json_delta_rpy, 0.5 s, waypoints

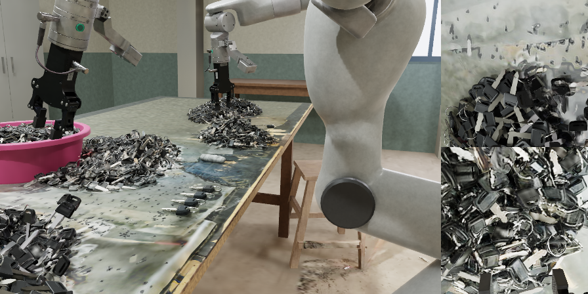R 419 -389 128, -3 -11 -99, 45 88 -11, 44. L 461 354 178, 38 -1 -93, -91 19 -37, 36. Camera -18 879 294, 32 -92 -23, -94 -33 1

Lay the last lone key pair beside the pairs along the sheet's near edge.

{"right": {"position": {"x": -22.7, "y": -164.4, "z": 0.4}, "rotation": {"roll": -1.2, "pitch": -8.8, "yaw": -9.8}}, "left": {"position": {"x": 0.0, "y": -0.1, "z": 0.0}}}
